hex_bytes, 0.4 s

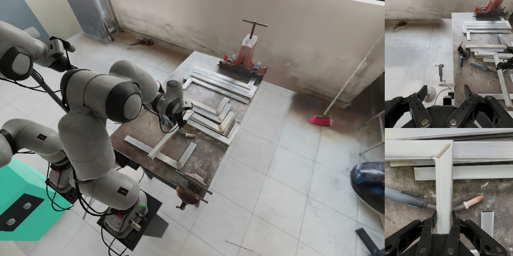R -98 900 633, -2 100 -1, 83 1 -56, 39. L -549 560 708, 25 86 44, 87 0 -49, 89. Camera 971, 0 83 56, 100 0 0

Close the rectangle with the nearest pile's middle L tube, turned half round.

76169382B80480045FAAE800800800800800800000
